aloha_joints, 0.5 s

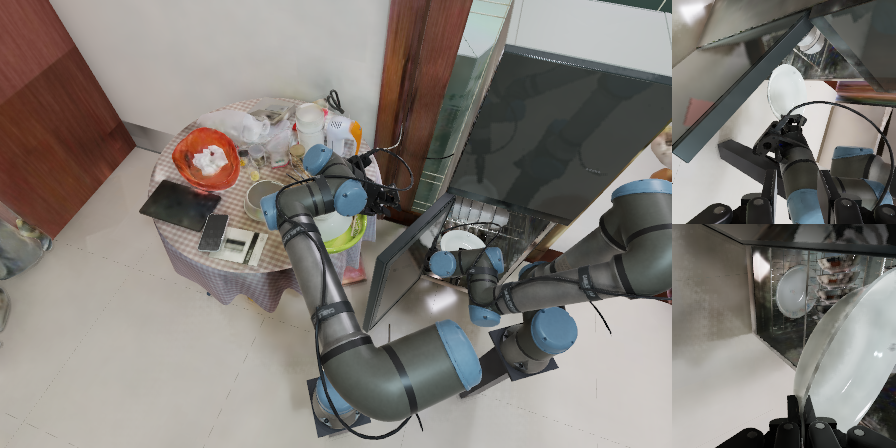R joints -23 -84 -143 -70 64 22, 309 -226 568, 26 -55 -79, 71 -45 54, 4. L joints -83 -79 -99 -107 50 23, 392 53 902, -10 -68 -73, -13 -72 68, 32. Camera -169 366 1786, 53 -14 -84, -25 -97 1
[-1.442, -1.379, -1.727, -1.870, 0.876, 0.398, 0.37, -0.404, -1.474, -2.503, -1.226, 1.121, 0.381, 0.05]

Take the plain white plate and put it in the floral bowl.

[-1.442, -1.379, -1.729, -1.870, 0.878, 0.399, 0.36, -0.645, -2.058, -2.551, -0.528, 1.167, 0.077, 0.00]
